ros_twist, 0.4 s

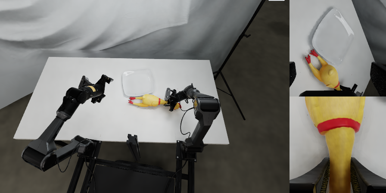R 313 -184 34, 7 53 -85, 98 -21 -5, 26. L 277 175 285, 63 -32 -71, 54 -48 70, 100. Camera -158 -43 991, 48 1 -88, 2 -100 0

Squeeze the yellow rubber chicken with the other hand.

right_twist: {linear: {x: 0.001, y: -0.001, z: 0.000}, angular: {x: -0.01, y: 0.01, z: 0.00}}
right_gripper: {position: 0.000}
left_twist: {linear: {x: 0.000, y: 0.000, z: 0.000}, angular: {x: 0.00, y: 0.00, z: 0.00}}
left_gripper: {position: 0.100}
